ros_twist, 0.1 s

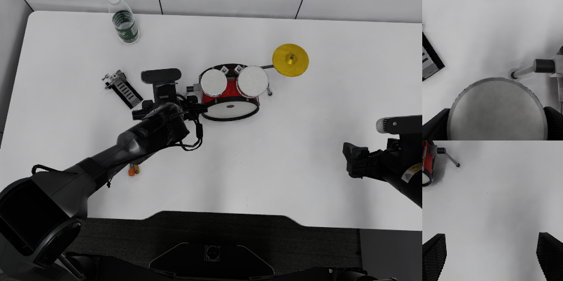R 268 -265 274, 56 11 -82, 16 -99 -2, 76. L 387 130 110, 48 11 -87, 19 -98 -2, 73. Camera 100 16 864, 27 2 -96, 6 -100 0

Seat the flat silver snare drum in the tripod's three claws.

right_twist: {linear: {x: 0.000, y: 0.000, z: 0.000}, angular: {x: 0.00, y: 0.00, z: 0.00}}
right_gripper: {position: 0.075}
left_twist: {linear: {x: -0.013, y: -0.001, z: 0.018}, angular: {x: 0.00, y: 0.00, z: 0.00}}
left_gripper: {position: 0.084}
